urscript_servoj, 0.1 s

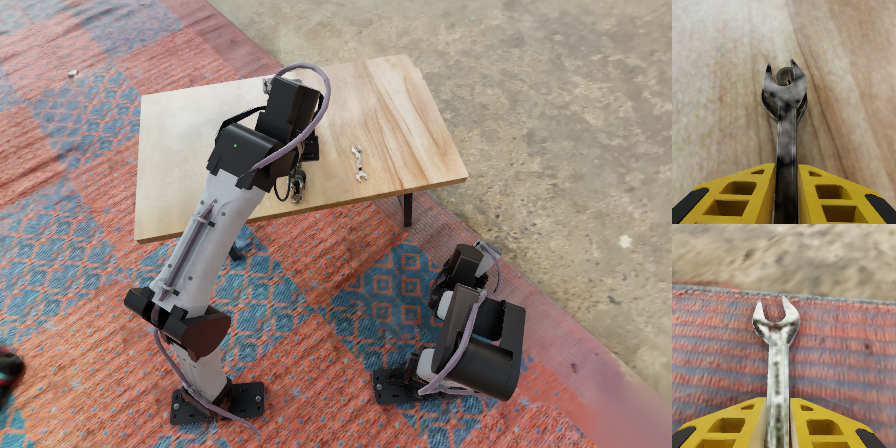R joints -27 86 14 31 18 14, 256 -406 14, 51 -60 -62, -76 -65 0, 11. L joints -34 111 133 -68 -22 -22, 429 0 350, 75 -5 -65, -6 -100 2, 10. Camera -39 -49 876, 46 -2 -89, -9 -100 -2
servoj([-0.4735, 1.4980, 0.2486, 0.5447, 0.3158, 0.2479]) # right
rq_move(226) # right
servoj([-0.6015, 1.9299, 2.3240, -1.1823, -0.3887, -0.3921]) # left
rq_move(228) # left

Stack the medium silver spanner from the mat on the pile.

rq_move(255) # right
servoj([-0.6049, 1.9301, 2.2854, -1.1854, -0.3922, -0.3933]) # left
rq_move(255) # left
